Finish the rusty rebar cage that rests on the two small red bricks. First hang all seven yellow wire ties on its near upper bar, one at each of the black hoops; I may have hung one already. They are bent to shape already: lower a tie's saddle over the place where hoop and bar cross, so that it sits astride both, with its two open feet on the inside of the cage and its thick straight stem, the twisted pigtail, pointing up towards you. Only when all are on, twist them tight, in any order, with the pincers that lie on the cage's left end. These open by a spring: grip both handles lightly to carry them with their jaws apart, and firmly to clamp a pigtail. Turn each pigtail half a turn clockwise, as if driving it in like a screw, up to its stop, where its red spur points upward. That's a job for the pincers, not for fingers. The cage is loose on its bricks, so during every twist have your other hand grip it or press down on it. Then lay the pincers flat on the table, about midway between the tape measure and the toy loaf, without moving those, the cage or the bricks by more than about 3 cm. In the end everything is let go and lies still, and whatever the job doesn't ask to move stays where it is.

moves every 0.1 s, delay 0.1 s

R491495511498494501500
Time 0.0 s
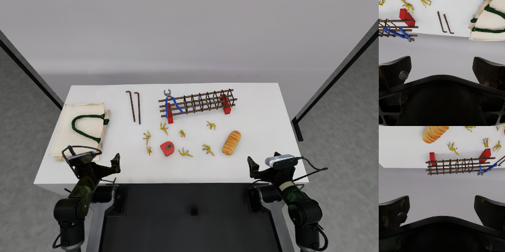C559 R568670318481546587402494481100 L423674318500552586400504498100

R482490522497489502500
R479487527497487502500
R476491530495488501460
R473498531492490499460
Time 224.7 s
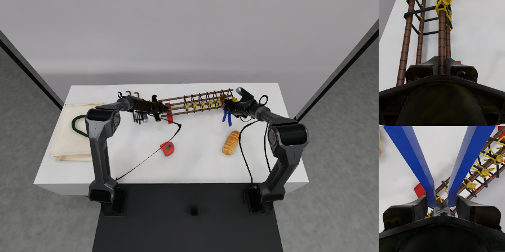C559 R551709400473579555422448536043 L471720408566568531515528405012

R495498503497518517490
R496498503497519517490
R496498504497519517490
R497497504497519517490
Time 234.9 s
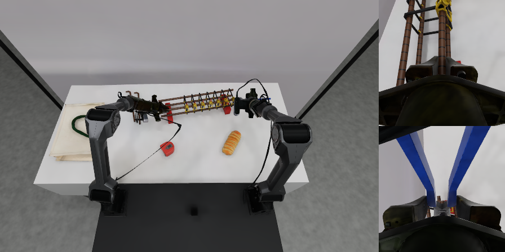C559 R581706411507571570502570429043 L471720408566568531515528405012

R500500499499500500460
hold
hold
hold
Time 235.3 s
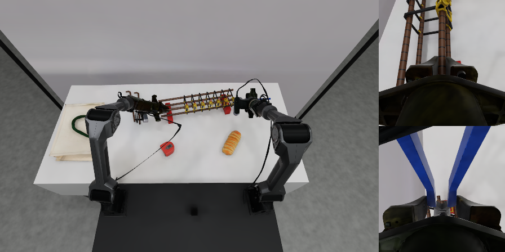C559 R581706411507572570501570428043 L471720408566568531515528405012

hold
hold
R500503498499506506490
R501505496498512512490
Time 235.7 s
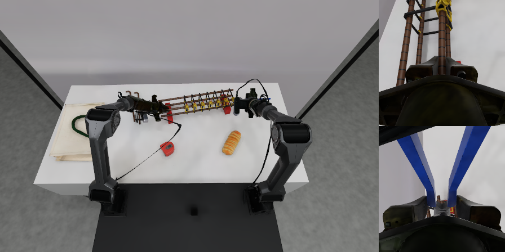C559 R581706410506572569501570428043 L471720408566568531515528405012

R501506495497516517490
R500507494497518519490
R499507494497519519490
R499506494497519519490
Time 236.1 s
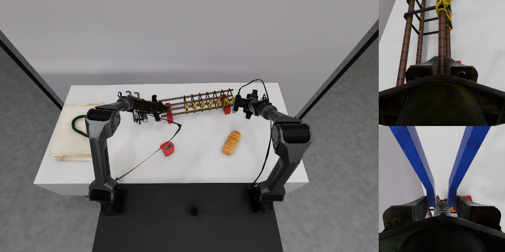C559 R580708408505575565475564428043 L471720408566568531515528405012

R499506494497519519490
R498506494497519519490
R497506495497519519490
R497506495497519519490
